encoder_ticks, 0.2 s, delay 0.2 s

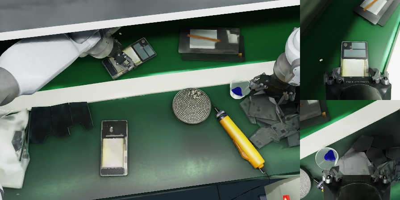R joints 1 24 -60 98 157 -30 69, 412 -354 62, 0 0 -100, -44 -90 0, 77. L joints -7 -70 79 -53 -65 31 28, 628 17 1, 19 -39 -90, -90 -44 0, 77. Camera 92 23 1002, 36 -5 -93, -13 -99 0
2064,2319,1364,3165,3832,1708,2832,77,1971,1254,2952,1446,1314,2400,2366,77

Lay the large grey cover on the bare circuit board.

2048,2303,1356,3168,3799,1688,2798,80,1951,1246,3000,1446,1268,2381,2357,62
